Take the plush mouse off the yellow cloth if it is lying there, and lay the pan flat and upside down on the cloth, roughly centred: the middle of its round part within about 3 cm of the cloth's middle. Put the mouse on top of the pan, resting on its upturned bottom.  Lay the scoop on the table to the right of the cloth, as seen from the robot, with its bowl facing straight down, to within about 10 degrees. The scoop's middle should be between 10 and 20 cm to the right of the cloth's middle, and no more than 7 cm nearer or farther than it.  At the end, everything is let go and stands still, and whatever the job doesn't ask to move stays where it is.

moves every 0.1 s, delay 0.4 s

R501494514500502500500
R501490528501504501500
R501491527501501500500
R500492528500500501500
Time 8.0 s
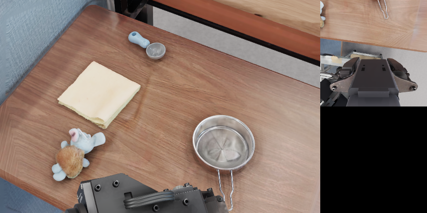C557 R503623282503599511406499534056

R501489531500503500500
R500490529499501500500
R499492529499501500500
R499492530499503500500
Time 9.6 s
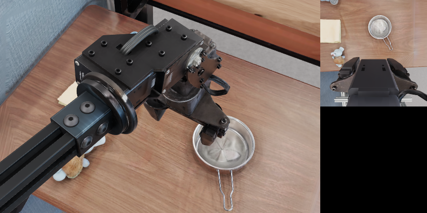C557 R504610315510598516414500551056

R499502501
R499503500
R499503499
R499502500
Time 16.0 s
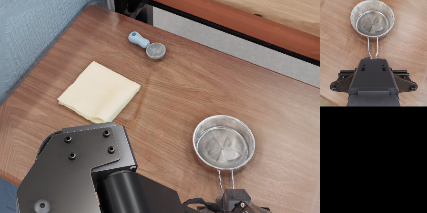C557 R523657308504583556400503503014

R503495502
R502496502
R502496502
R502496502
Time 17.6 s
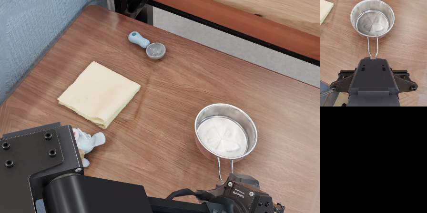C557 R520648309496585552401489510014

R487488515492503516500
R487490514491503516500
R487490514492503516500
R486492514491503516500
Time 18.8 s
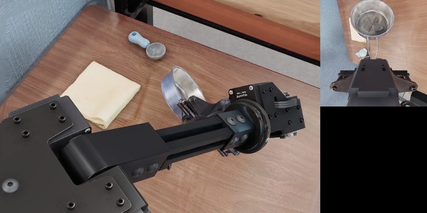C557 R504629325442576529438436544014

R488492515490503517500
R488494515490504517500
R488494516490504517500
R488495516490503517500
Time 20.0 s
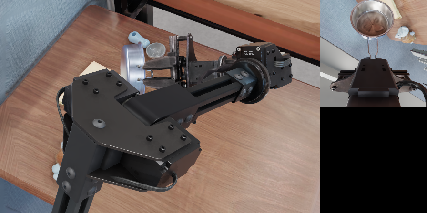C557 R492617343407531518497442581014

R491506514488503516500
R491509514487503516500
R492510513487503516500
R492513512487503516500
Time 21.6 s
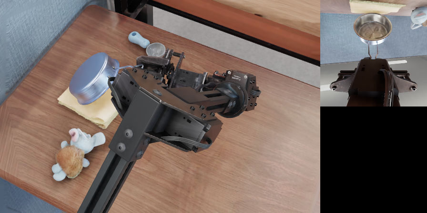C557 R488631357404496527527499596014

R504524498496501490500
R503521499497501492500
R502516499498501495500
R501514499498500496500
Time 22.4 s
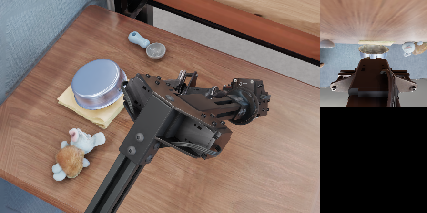C557 R494647356408527529530500595014

R501514498498501496500
R500511499498500497517
R500508499499500499517
R499506499499500500511
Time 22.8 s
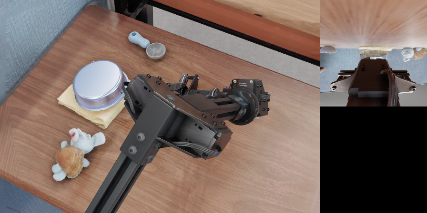C557 R495650356410533528530500595014

R499506499
R499505499
R499506499
R500504499
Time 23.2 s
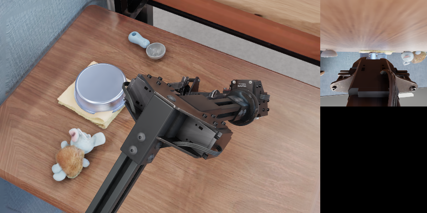C557 R496652356411536528530500595029

R499503499
hold
hold
hold
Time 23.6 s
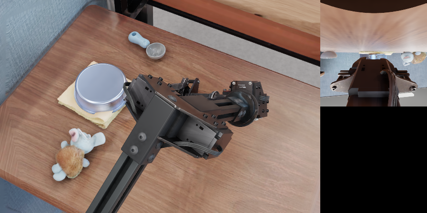C557 R496653355411536528530501595030

R504486502500502500500
R507474504500503500500
R503477518500508500514
R499482532501512500514
R497488535501512501507
R494490537502511500512
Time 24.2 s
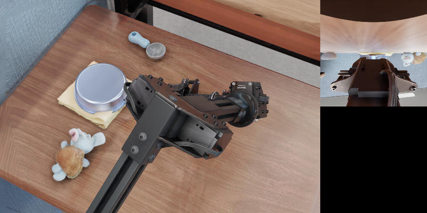C557 R496652356411537528531502595030

R493493538502511500511
R493494535501510501506
R495496524501506501500
R495499519501505501500
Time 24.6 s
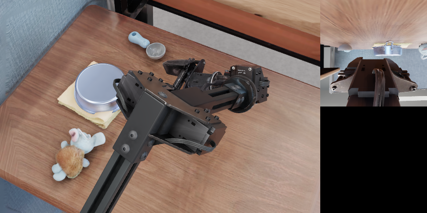C557 R498647364416537539543503590043

R496500519500507502500
R496500518500506502500
R495499515501505502500
R496499512501504501500
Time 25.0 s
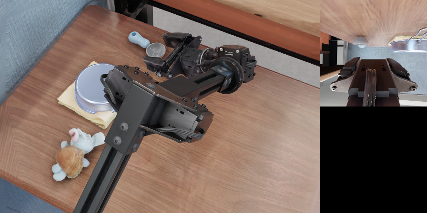C557 R497645378423538551555499583053

R497500510500503501500
R497499510500503502500
R497498510500503502500
R498498510500504502500
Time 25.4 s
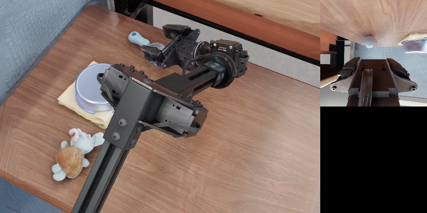C557 R496646383427537557562499579053

R497499508500503501500
R498498505
R498497503
R499497503
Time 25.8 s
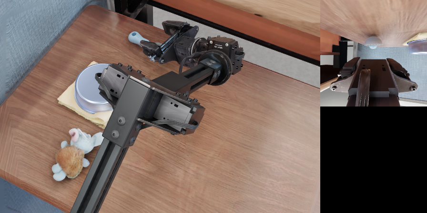C557 R496646387429537560565500576053

R499497503
R499497502
R499497502
R499498502
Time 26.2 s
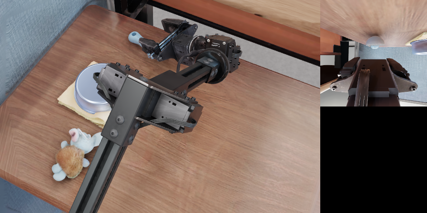C557 R496646388430537561566500575053

hold
hold
hold
hold
R500510500501500501500
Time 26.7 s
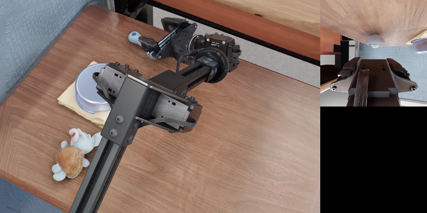C557 R495646388430537561566500575053

R498521500
R498523499
R499518498
R500509500
R500506501
R500503500501499500494
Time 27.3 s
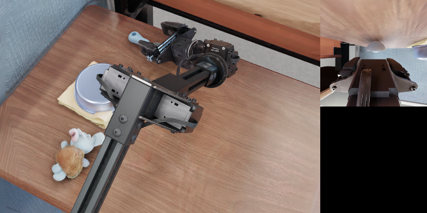C557 R495650388430535562567501575053

R500501500501499500494
R500500500501499500488
R500500499501499500488
R499501499500499500488
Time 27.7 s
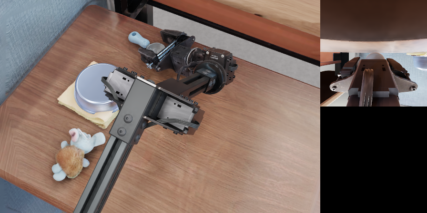C557 R495654388430535562566502575053

R500500499500500500488
R500500499500500500488
R500500499500499500494
R500501499500500500494
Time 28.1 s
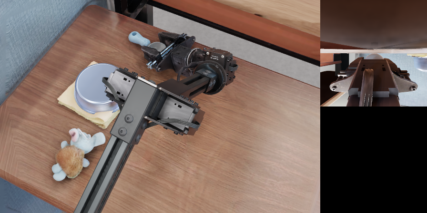C557 R495654389430535562566501575038

R499484499500500500494
R498467497500500500504
R499475498
R501485500
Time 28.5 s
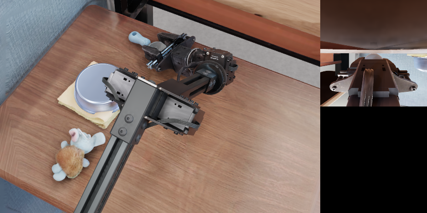C557 R495654389430535562566501575035

R500497499
hold
hold
hold
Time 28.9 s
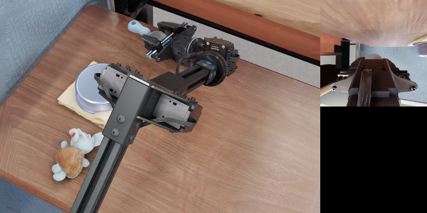C557 R495647389431535563567499574035

hold
hold
hold
R500499495500499492500
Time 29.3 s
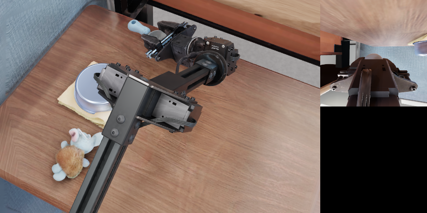C557 R495647389431535563567500574035

R501498491501498484500
R503495491503498480500
R503493492503498480500
R502495491502499480500
R502494491503499479500
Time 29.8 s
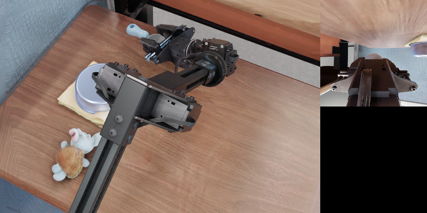C557 R495648387431539561566498575035

R502494491502498479500
R502493491502497480500
R502494491503497480500
R502495490502498480500
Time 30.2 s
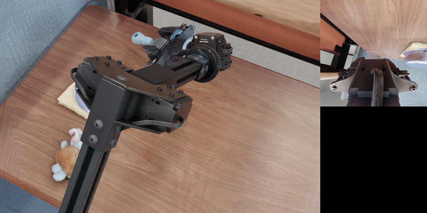C557 R496647383444555561561478576035

R502494490502498479500
R501494490503497479500
R502494490502497480500
R502494490502497480500
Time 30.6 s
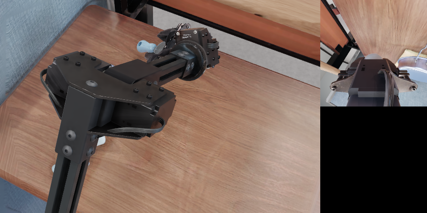C557 R497646379457567561552463577035

R502495490502497480500
R502495490502497480500
R502495490502497480500
R502495490501497480500
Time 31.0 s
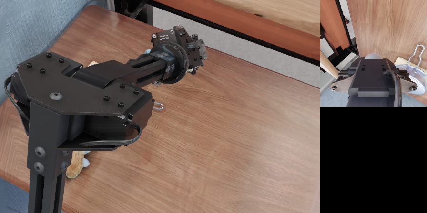C557 R498645374476576561538449578035

R501496490501496479500
R501496490501497480500
R501497490501497480500
R501497491501497480500
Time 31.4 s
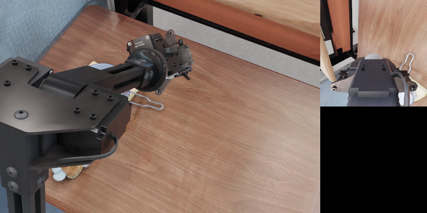C557 R499644369496578562520440577035

R500497490500497481500
R501498489499498481500
R501498490500499481500
R501499490500498480500
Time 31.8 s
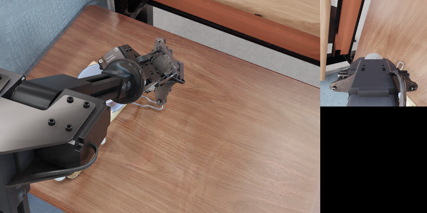C557 R501644364519576562496437578035

R500500489499497480500
R501500490499497480500
R500501490498496480500
R500502490498496480500
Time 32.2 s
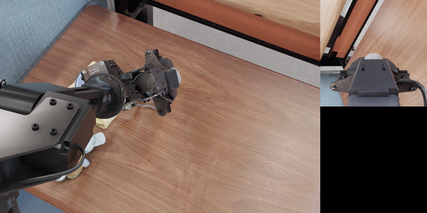C557 R502644359538569562477442578035

R500503490498497480500
R501505489497497481500
R500507489496497481500
R500508489496497480500
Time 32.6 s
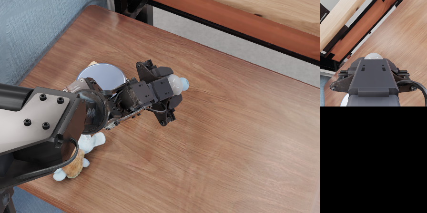C557 R504643355554555563460450577035

R498509491496496480500
R498511490495496480500
R499512491495497481500
R499512491495497481500
